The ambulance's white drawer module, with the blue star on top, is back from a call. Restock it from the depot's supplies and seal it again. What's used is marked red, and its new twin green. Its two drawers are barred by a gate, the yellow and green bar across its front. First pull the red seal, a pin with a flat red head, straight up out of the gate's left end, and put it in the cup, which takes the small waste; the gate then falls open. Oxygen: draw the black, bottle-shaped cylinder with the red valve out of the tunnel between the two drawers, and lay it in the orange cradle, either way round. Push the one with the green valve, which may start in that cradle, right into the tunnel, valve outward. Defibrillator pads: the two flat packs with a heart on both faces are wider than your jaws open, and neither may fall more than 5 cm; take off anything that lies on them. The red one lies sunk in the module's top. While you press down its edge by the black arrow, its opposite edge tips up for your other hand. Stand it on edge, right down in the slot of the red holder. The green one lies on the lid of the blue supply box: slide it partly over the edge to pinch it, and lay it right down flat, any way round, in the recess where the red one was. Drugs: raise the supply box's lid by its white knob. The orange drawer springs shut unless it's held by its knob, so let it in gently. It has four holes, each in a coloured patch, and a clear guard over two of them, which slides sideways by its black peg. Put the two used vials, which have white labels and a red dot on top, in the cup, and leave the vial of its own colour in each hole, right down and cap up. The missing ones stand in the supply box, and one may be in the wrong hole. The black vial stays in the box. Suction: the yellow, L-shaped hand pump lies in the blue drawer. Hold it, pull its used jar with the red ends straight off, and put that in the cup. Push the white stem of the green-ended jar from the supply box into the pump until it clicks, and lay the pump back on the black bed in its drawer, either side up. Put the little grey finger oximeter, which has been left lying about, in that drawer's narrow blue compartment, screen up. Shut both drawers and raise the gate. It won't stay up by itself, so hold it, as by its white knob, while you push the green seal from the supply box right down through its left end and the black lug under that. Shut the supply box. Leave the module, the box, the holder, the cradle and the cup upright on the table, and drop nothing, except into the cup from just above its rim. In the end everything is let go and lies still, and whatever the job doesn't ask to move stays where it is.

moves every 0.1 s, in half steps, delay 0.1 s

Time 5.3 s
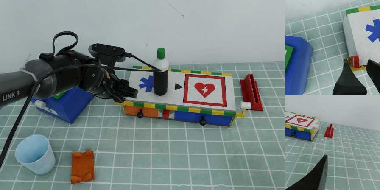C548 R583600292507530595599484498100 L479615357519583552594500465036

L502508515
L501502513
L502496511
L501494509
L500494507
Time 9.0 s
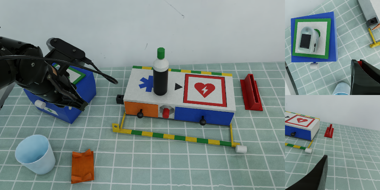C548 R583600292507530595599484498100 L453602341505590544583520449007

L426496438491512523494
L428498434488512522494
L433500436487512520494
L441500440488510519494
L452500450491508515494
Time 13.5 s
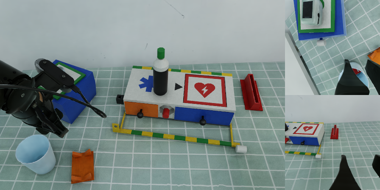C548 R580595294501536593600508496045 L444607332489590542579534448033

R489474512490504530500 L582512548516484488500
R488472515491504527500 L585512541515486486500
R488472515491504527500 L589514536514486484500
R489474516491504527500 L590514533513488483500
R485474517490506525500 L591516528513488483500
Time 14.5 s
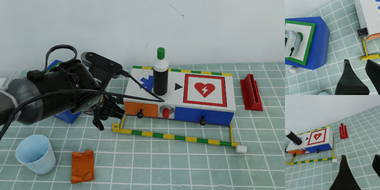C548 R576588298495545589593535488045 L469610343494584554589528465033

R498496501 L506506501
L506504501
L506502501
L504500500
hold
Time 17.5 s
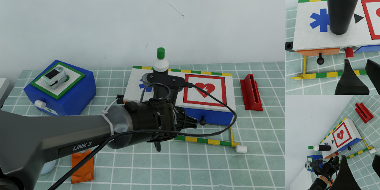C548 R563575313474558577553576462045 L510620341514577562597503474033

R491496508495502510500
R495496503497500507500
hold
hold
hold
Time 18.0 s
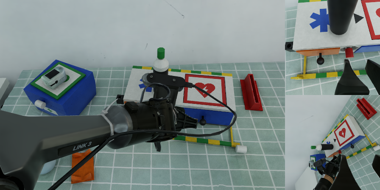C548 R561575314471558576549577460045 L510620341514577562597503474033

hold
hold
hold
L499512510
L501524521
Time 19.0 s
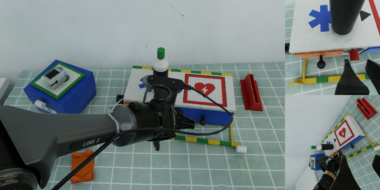C548 R561575314471558576549577460045 L509624344513577562596505474033

L505512516
L505510516
L505512516
L503514517
L503514517
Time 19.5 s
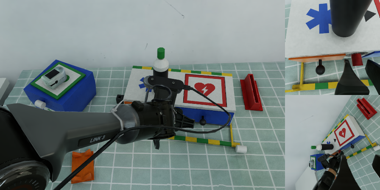C548 R561575314471558576549577460045 L509627346513577562596505474033

L503508512
L504504510
L504502507
L503500505
L503500505
L503500505
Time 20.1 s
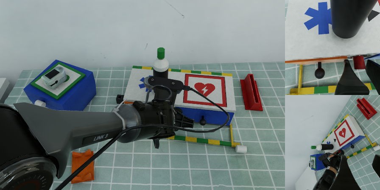C548 R561575314471558576549577460045 L510628347513577562596505474033

L502500503
hold
L499500503500500500467
L498500501500500500467
L500500500500500500482
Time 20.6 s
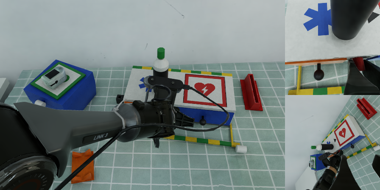C548 R561575314471558576549577460045 L510628348514577562597503474018

L500500500498500501482
L500500500498500501482
hold
hold
hold
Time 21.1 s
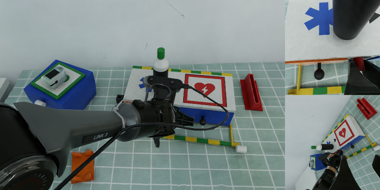C548 R561575314471558576549577460045 L510628348514577562597503475018

hold
R486494516491504513500 L498500475
R470488531484508527500 L495500451
R464486540479510534500 L486502426
R461488539479510534500 L482502405
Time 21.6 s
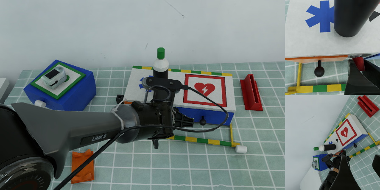C548 R559573318468559574539579453045 L509628345514577562597500478017

R465492531480506529500 L484504404500506507490
R464494530479506527500 L485504401501508509490
R463496531479506527500 L485504398502508506490
R464498530481506526500 L489504403500508504490
R463498531479508527500 L489504400500508504490
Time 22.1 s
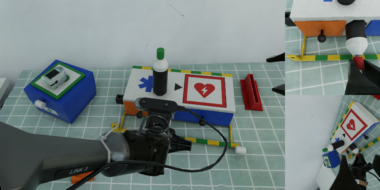C548 R553572325461562568523578442045 L505628330512577563597502478017

R461498532478508528500 L490502402499506503490
R462498529478506526500 L492500408
R460500530478506526500 L475484423502500499490
R458502531477506527500 L454466439504494500490
R460502527478506526500 L442456461507486500490
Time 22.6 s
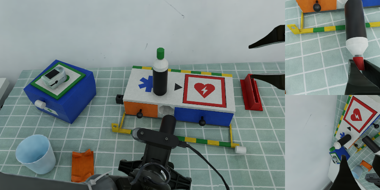C548 R546571332453563562506572430045 L503629311513578561596505472017

R460504527477506524500 L426456476509476504490
R459504526477506524500 L413460482508468505490
R458504527477506524500 L405460484508464505490
R468506518483504518500 L427470489505472504490
R467506519483504518500 L426482483504474510490
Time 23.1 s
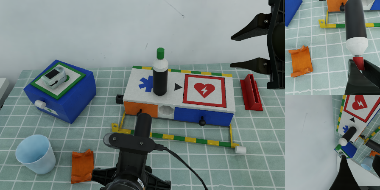C548 R539571340446564555490560421045 L488621307500576565599510487017

R462508522480504520500 L418492476502474515490
R458508524476506522500 L410494474503472519490
R455510526473506524500 L405502470502472525490
R452512528471506525500 L404508468499472529490
R456512523473506522500 L417508470500476526490
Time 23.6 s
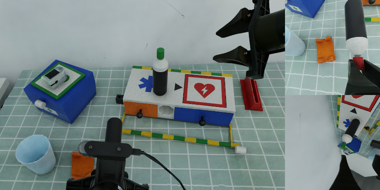C548 R533572345440563549479547414045 L475622303483576563598522500017

R453514523472506523500 L416504468499476529490
R449514525470506524500 L411504464500478533490
R455514519473506522500 L419502469500480531490
R455516519473506522500 L441500478502486522490
R455516519472504520500 L465498489504490514490
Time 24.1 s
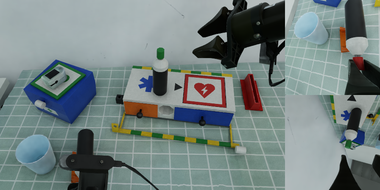C548 R525575351434562542469528409045 L462623297463573558592538510017

R454516517474504519500 L477496493504494510490
R468512509481502515500 L479494497504494507490
R471510502483502511500 L479494497504494507490
R473508503485502510500 L479494497504494507490
R472510504485502510500 L483496496503494505490
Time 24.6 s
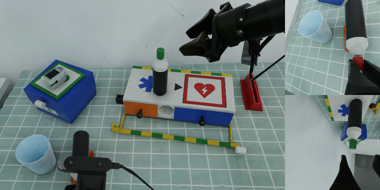C548 R519578356429560537462512408045 L460623296460571558590541512017

R473510503485500510500 L489498498
R475510502485500510500 L494498499
R477508501486500509500
R477508501486500509500
R480508498488500507500
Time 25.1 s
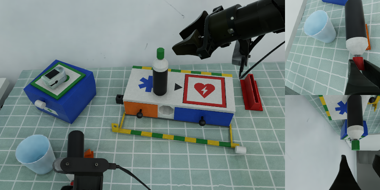C548 R516579358427559534461504408045 L459623296458570557589542514017

R482506495492498505500
R486504492495498503500
R489502493
R489500493
R490500492
R490502492
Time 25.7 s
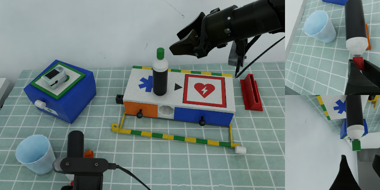C548 R515580358426558533460501408045 L459623296458570557589542514017

R491502494
R495502496
hold
hold
hold
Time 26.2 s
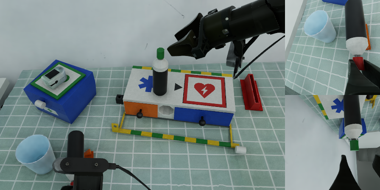C548 R514580358425558532461500408045 L459623296458570557589542514017

L502514499
L503526498
L506532498497500499490
L512530500
L513526501
L509522504
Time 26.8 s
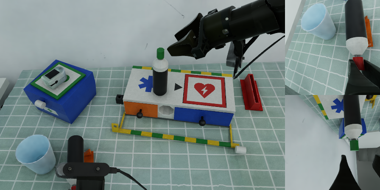C548 R514580358425558532461500408045 L459627295456570556589544516017

L507522503
L507522503
L507524503
L507518503
L506512501
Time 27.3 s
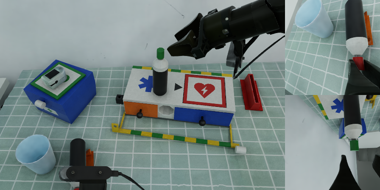C548 R514580358425558532461500408045 L459631295456570556589543516017

L506508501
L506506501
L506506501
L506506501
L506504501
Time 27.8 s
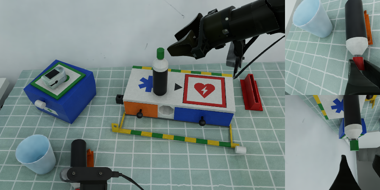C548 R514580358425558532461500408045 L459631296456570556589543515017

hold
hold
hold
L500500500500500500514
L500500500500498500514
L500500500500500500510
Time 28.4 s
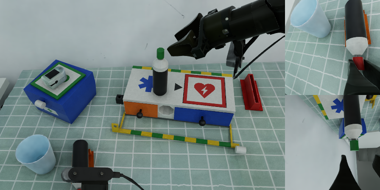C548 R514580358425558532461500408045 L460632296457571557589542514029

hold
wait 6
R490506504 L509478487
R484512505 L515458479
R481514507 L518448477
R484510508 L516458480
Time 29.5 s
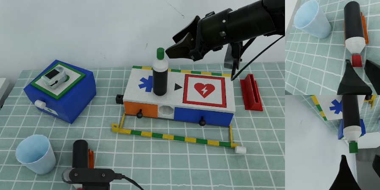C548 R512582357425559530462498408045 L461629294457570557589544513029

R481510512 L510474489
R481510515 L506486494
R479508516 L505492497
R485502514 L506494498
R487498513 L506494498
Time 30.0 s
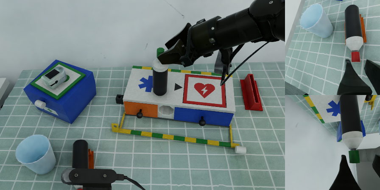C548 R509586358425559529462497408045 L462625292456570557589544514029

R489498512506500501500 L506494498
R487500513506500501500 L504494500
R487502513506500501500 L502496499
R485502514507502500500
R489498512507502500500
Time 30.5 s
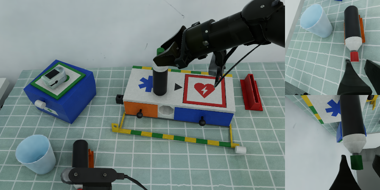C548 R506588358424559528462496407045 L462624292457570557589543514029

R493494511507502500500
R496490509
R499490510
R499490510
R501490509
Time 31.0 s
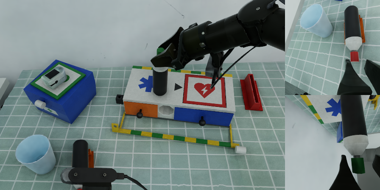C548 R505589359424559529462497407045 L462624292457570557589543514029

R500492507
R499496503
hold
hold
R500498500500500500460
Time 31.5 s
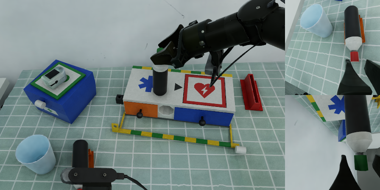C548 R505588360425558531462499408045 L462624292457570557589543514029

R500498500500500500460
R500500500500500500471
R500500500500500500483
R500500500500500500483
R500500500500500500483
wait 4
R501472487500498496490 L503498508487496501532
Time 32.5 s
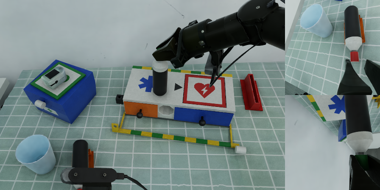C548 R505588360424558531462499408018 L462624292457570557589543514029

R502444477500496493490 L506496513472494501532
R503440475501496494490 L504496514472494501518
R506448449506492487490 L504494514473496498500
R511464427509488480490 L503492517473498495500
R514480410510486475490 L506490520470500493500
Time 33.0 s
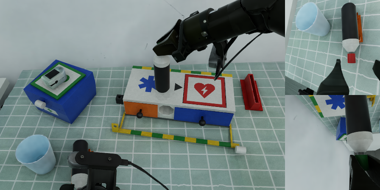C548 R505581356427562530464502407018 L464623294456579544589544510061

R512490433505488482490 L504494514478500495500
R515502434506488480490 L507490519477502491500
R521512428508486476490 L508484528477504486500
R523516424509486473490 L510480531476506484500
R522522422511482469490 L513472544476510477500
